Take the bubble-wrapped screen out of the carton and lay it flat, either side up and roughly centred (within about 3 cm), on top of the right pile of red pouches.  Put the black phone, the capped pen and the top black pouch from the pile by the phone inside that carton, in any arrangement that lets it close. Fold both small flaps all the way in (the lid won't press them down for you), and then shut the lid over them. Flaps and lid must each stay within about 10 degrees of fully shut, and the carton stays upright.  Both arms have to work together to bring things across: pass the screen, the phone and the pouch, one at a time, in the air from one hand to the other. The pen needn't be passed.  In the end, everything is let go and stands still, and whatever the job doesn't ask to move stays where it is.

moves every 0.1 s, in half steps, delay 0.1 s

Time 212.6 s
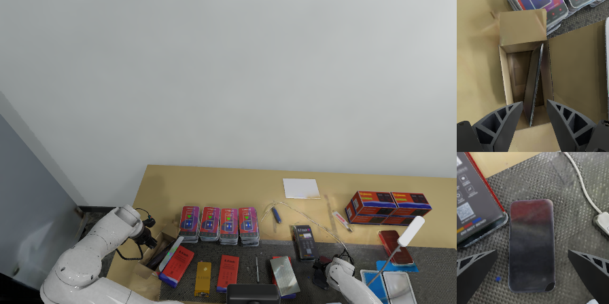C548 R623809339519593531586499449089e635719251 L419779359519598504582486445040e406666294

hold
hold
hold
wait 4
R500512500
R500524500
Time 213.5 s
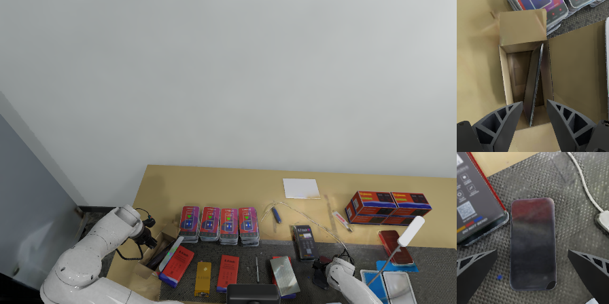C548 R623809339518593531586500449089e635719250 L419779359519598504582486445040e406666294

R504528502
R504518502
R502518502
R502524502
R502528500
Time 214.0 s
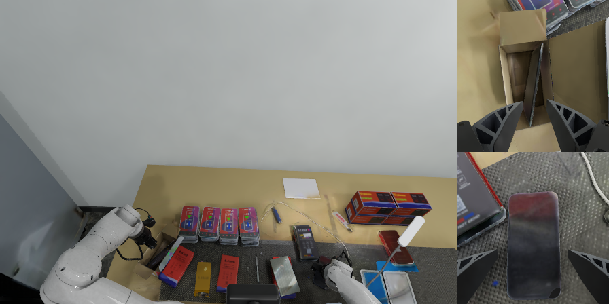C548 R623815339518593531586500449089e635720253 L419779359519598504582486445040e406666294

R502526500
R500516500
R500516500
R500518500
R500516498
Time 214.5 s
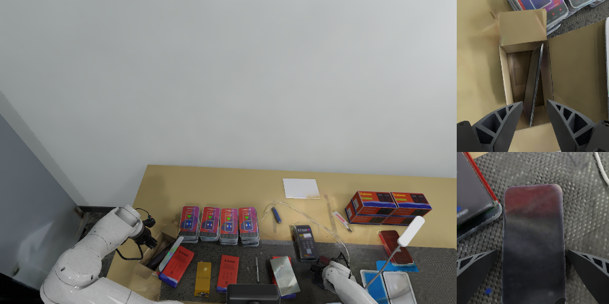C548 R623821339518593531586500449089e634723254 L419779359519598504582486445040e406666294

R502506500500500500483
R502502502500500500483
R502500502500500498473
R500498500500500498480
R500486500500500500480
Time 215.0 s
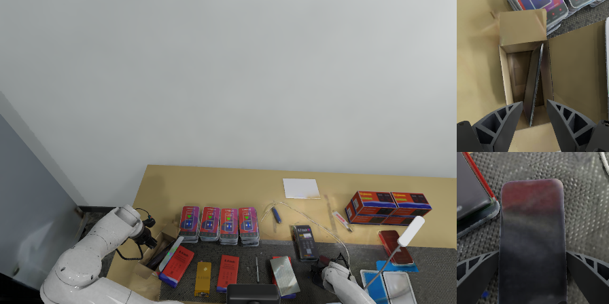C548 R623822339518593531586500449076e634725254 L419779359519598504582486445040e406666294

R500476500500500500480
R504466504
R502466504
R502466506
R502468504
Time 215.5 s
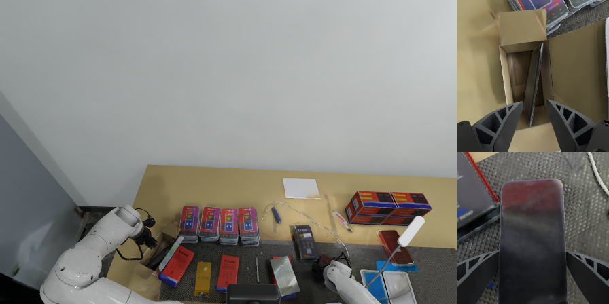C548 R623817339518594530586500449076e635721254 L419779359519598504582486445040e406666294

R502478504
R500490504
R500496502
hold
R500496502
R500496504
R502496504
R502496502
hold
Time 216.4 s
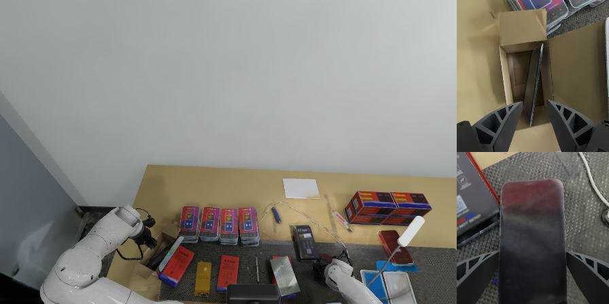C548 R623814339518594530586500449076e636719253 L419779359519598504582486445040e406666294

hold
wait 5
R494500506502500502490e498506498
R477498523508500508490e492524494
R449496545517500515490e481546491
R420488569523498523490e472568494
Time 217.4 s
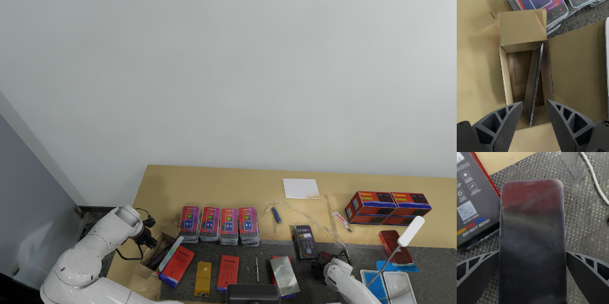C548 R621813341517593533586502450076e635721253 L419779359519598504582486445040e406666294

R387476591530494530490e460584504
R358456613536490534490e449596519
R335434624538484536490e440600538
R318410631540480536490e433594558
R313388625542478534490e430582570
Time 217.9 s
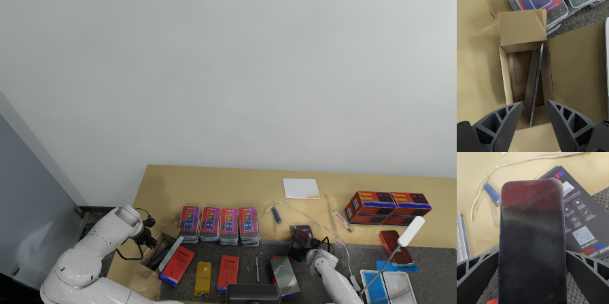C548 R588802369488579560585540464076e623743257 L419779359519598504582486445040e406666294

R320374607540476530490e432566574
R341376582535476524490e438548572
R373394558529480518490e451532559
R420432531517488513490e470518538
R465470512506494506490e487506517
